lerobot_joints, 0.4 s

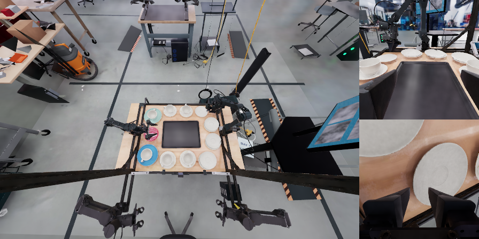R joints -74 90 44 -32 -20 30, 253 -320 51, 9 42 -90, 18 89 43, 31. L joints -17 5 0 2 -21 0, -11 217 186, 6 -100 -5, -100 -6 -1, 80. Camera -301 4 1055, 41 0 -91, 0 -100 0
{"right_j1.pos": -73.8, "right_j2.pos": 90.3, "right_j3.pos": 44.5, "right_j4.pos": -32.5, "right_j5.pos": -20.2, "right_j6.pos": 29.8, "right_grip.pos": 39, "left_j1.pos": -16.8, "left_j2.pos": 4.7, "left_j3.pos": 0.0, "left_j4.pos": 1.8, "left_j5.pos": -20.7, "left_j6.pos": 0.0, "left_grip.pos": 100}

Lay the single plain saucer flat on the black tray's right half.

{"right_j1.pos": -74.4, "right_j2.pos": 90.9, "right_j3.pos": 44.8, "right_j4.pos": -32.7, "right_j5.pos": -20.6, "right_j6.pos": 30.3, "right_grip.pos": 38, "left_j1.pos": -16.8, "left_j2.pos": 4.7, "left_j3.pos": 0.0, "left_j4.pos": 1.8, "left_j5.pos": -20.7, "left_j6.pos": 0.0, "left_grip.pos": 100}
